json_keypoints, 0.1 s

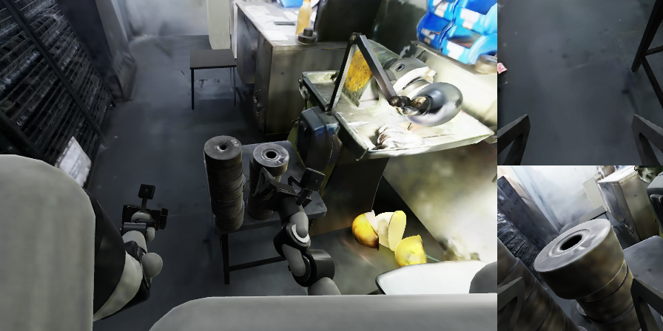R 499 -46 268, 99 17 1, 15 -86 -48, 89. L 577 361 0, 75 10 -66, -2 -98 -18, 89. Base. Camera 64 58 724, 72 -5 -69, -3 -100 4
{"right": {"points": [380.8, -65.8, 267.4, 491.1, 1.2, 294.4, 507.3, -93.0, 242.1]}, "left": {"points": [487.5, 348.3, 78.2, 576.0, 307.0, -10.3, 578.3, 414.6, 9.3]}, "base": [0.0, 0.0, 0.000]}

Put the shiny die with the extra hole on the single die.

{"right": {"points": [381.6, -64.8, 268.5, 491.4, 1.1, 300.3, 508.0, -87.9, 238.3]}, "left": {"points": [487.5, 348.3, 78.3, 576.0, 307.0, -10.2, 578.3, 414.6, 9.4]}, "base": [-0.1, 0.0, 0.000]}
